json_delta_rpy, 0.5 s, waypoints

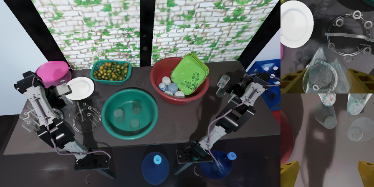R 318 -604 188, 49 -4 -87, -44 -87 -21, 83. L 290 440 283, 32 -15 -94, -84 -50 -21, 52. Camera -197 4 995, 57 -1 -82, -6 -100 -3

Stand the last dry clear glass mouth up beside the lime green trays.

{"right": {"position": {"x": 0.9, "y": 69.8, "z": 40.1}, "rotation": {"roll": 11.6, "pitch": 0.9, "yaw": -7.0}, "grip": 0.90}, "left": {"position": {"x": 0.8, "y": -54.7, "z": 52.8}, "rotation": {"roll": 4.4, "pitch": -12.4, "yaw": -11.7}, "grip": 0.13}}
